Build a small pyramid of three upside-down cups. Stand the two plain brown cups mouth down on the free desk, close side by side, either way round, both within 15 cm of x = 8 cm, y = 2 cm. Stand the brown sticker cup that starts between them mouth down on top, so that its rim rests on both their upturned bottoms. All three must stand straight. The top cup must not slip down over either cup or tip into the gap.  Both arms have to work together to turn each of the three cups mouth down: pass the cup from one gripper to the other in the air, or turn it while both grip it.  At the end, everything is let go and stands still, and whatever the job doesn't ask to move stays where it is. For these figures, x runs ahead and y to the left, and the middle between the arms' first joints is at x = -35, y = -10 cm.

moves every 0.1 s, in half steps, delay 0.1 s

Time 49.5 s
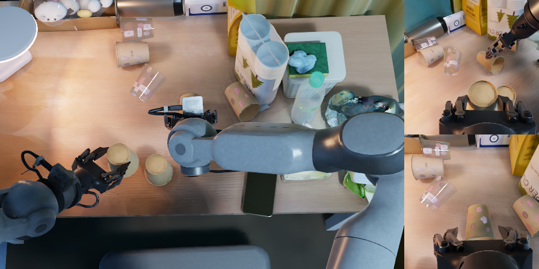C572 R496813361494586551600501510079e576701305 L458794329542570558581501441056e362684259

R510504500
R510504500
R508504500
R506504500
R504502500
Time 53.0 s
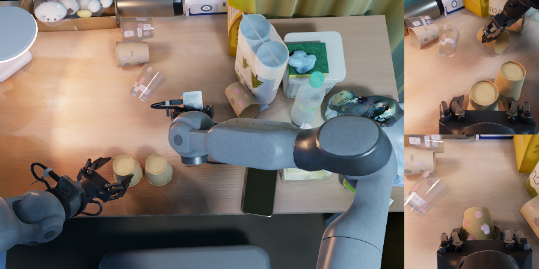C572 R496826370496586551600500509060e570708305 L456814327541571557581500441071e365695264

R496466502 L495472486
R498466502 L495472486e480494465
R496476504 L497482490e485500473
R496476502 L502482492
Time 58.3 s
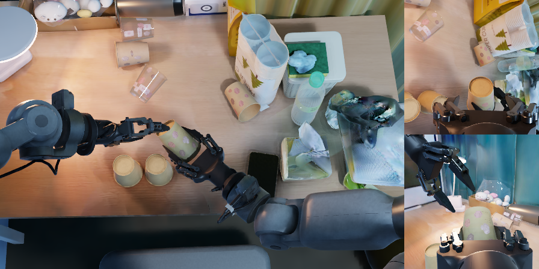C572 R485787339429525566568501573061e608706282 L481777338565572522574433503084e368688269

Re509512486 L520522509500500500490
Re509514484 L520524507500500500493
L518522509
L518522507498500500488
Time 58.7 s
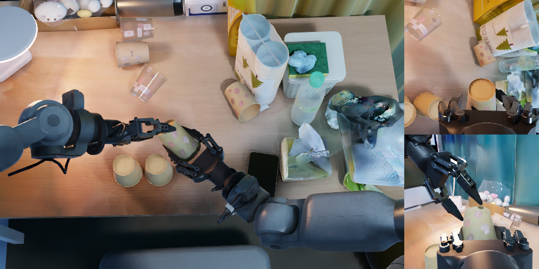C572 R485787339429525566568501573061e609707281 L485781339565573522574433503074e371690273

L520522509500500500494
L516520509500500500488
Re509514486 L512514505500500500488
Re509516484 L508510504500500500488
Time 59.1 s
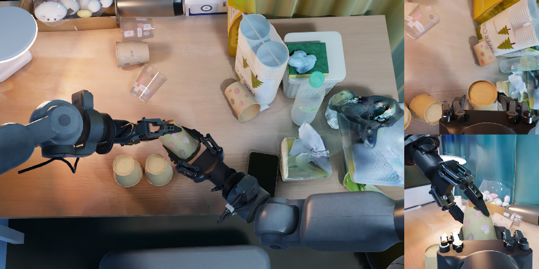C572 R485787339429525565568501574061e609708281 L488784340565573522574433503062e373692276

L506506502500500498488e502514500
L504504502500500498488e500512498
L500502500500500500494
R496498500 L500502502500500500494
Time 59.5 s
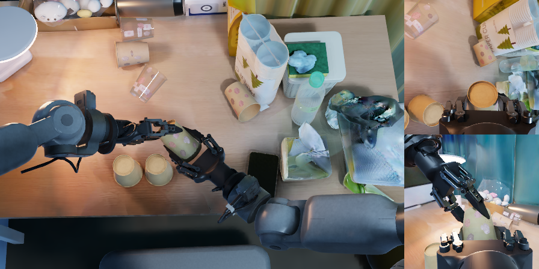C572 R486787339429525566568501573061e610709279 L489785340566572522574432503056e374693277

L500502502500500500494
L500500502500500500504
R498498498500498502524 L502500500
R498498498500498502524
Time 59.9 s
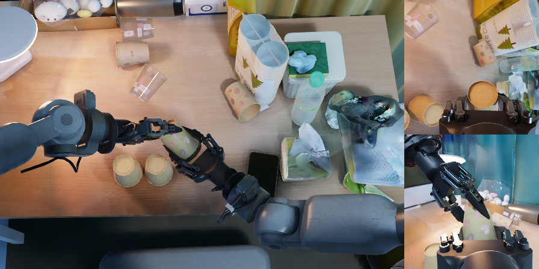C572 R485787339429525565568501574063e610709279 L489785341565572522574432503056e374693277

R508500494500502500518
R518500491
R523498483 L500500500
R527498481
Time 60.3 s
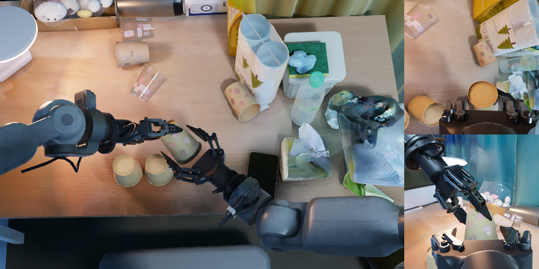C572 R487786337428524565568501574084e612709277 L489785341566572522574432503056e374693277

R527496481e528496465 L498500500
R527494483e528496463 L498500500502500500500
R525496487
R523498485 L498500496502502502500
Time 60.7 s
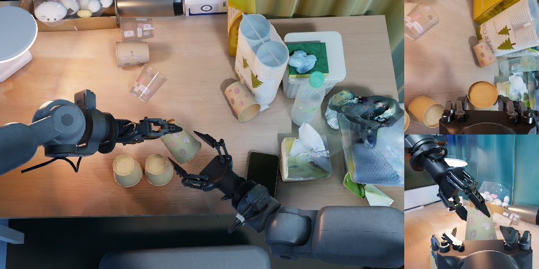C572 R490785334428524566568501574084e616708272 L489785341565572522574433502056e374693277

R523496483 L496500494504502504500
R527498481 L494500496506504504500
R529496481 L494502496506504504500
R529494481 L494500496506502504500
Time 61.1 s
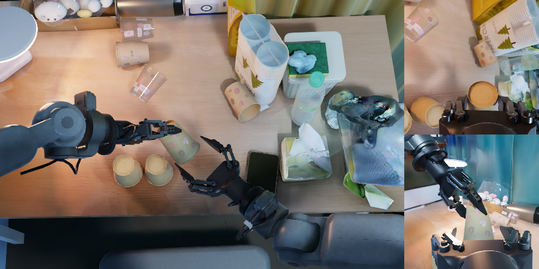C572 R495783330428524565568501574084e619706267 L488785340564573523575434499056e373693276

R525494485 L494500496506502504500
R527494489496500496500 L490500494510504506500
R531494490494500494500e524480457 L488502493512506509500
R534492494496502494500e524480455 L488502491512508509500
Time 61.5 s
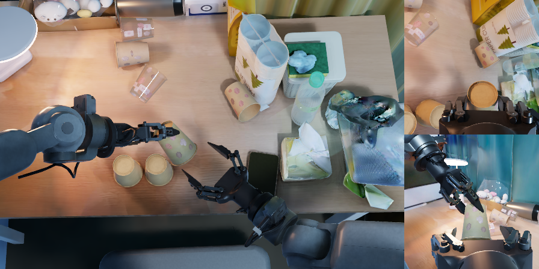C572 R498782327428527564567501574084e623703262 L487786340562574526578437494056e373692275

R536494494496502496500 L486500493514508509500
R528496493496502496500 L488500493510506506500
R530496499494502494500 L490502492510504506500
R530496497492502494500 L488506493512506509500
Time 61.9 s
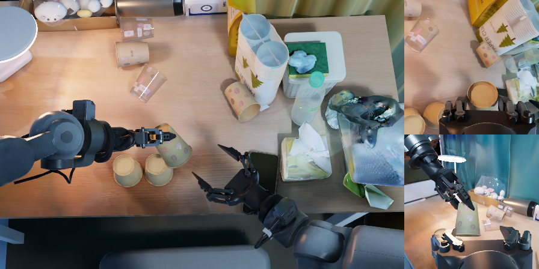C572 R504782325429531564567501574084e626699255 L484786338559575529580442486056e371691274

R536492500492502492500 L488506491512506509500
R536494498492502492500 L488506493512506509500
R536490502492502492500 L488506491512506509500
R534492502492502492500 L488506491512506509500
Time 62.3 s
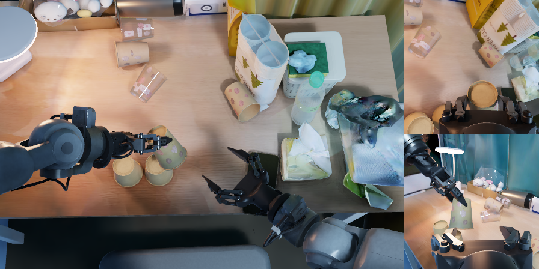C572 R509781324432539561567501574084e629695247 L482787337556576533583449478056e370690272

R534488504494502492500 L490506492512506509500
R534490502492502492500 L490506492512506509500
R534488502492504494500 L488506491512508507500
R534488502494502494500 L488508493512506507500e491508488
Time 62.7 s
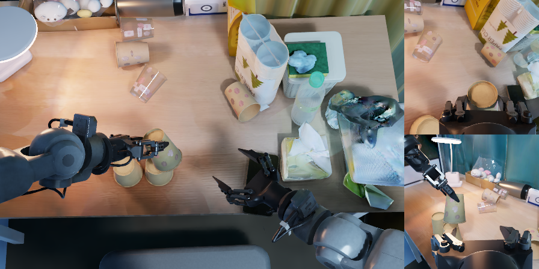C572 R515781323434547559567501574084e631692239 L480789336553577536584456470056e369690271

R526492501494502494500 L492506494508504506500
R528492503494502494500 L494504492510506506500
R526492499494502494500 L490502494514508509500
R532492502494502494500 L486506491514506509500
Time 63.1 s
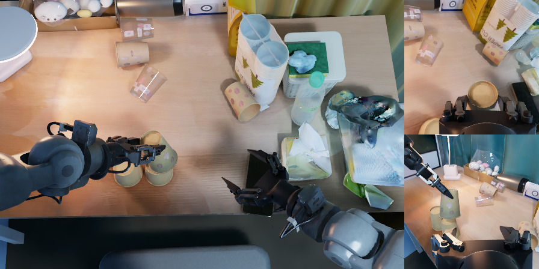C572 R520780322437554556567501574084e632691232 L478790335551576540585463463056e368691270

R526490499494502494500 L488504491514506509500
R524490503496502496500 L490504492510506506500
R514492501496500498500 L491504490512506509500
R514496503 L486504491515508511500
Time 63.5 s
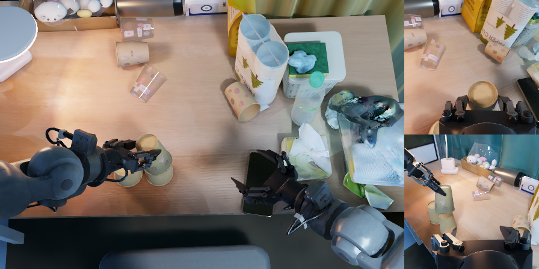C572 R525779321440559554567501574084e633690227 L475791334547575546586473456056e367691268

R512496503498502498500 L489504487514508509500
R514498501 L488502491512506509500
R508496500 L492502494508504506500
R504498500 L494500494508504504500e493510488
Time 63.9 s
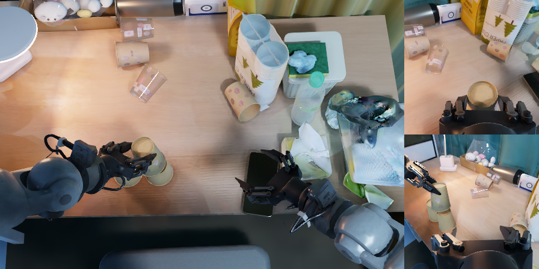C572 R527779322441560554568501574084e633689225 L473792332545574549585481451056e366691267

L490502496510506506500e491510486
L492504492510506506500
L494502494510504506500
L492504492508504504500
